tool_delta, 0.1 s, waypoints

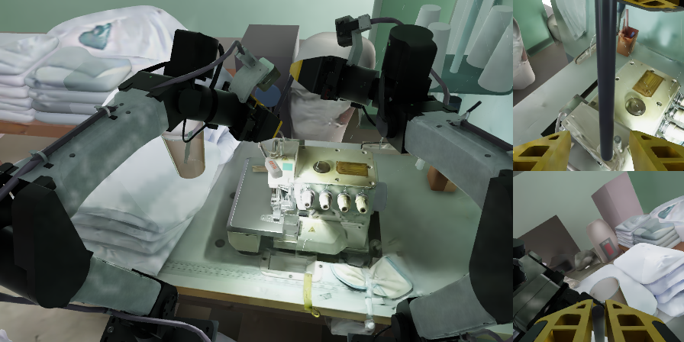R 59 304 580, -86 -3 51, 44 48 76, 8. L 6 387 558, 75 51 42, 49 -1 -87, 42. Camera 699, -3 68 73, 100 5 0

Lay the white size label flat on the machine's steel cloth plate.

R500500500500500500493 L505500489500501501501
